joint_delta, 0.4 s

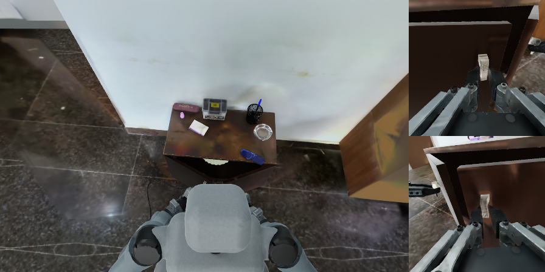R joints -111 53 19 126 18 4 -2, 310 -97 -77, 80 51 -30, 52 -85 -5, 14. L joints 101 -52 -14 -124 -17 2 9, 325 44 -75, 71 -64 -29, -66 -75 4, 14. Camera -95 28 1207, 49 1 -87, 1 -100 -1

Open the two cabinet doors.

R362405617483553626404487 L615602383514434388605486
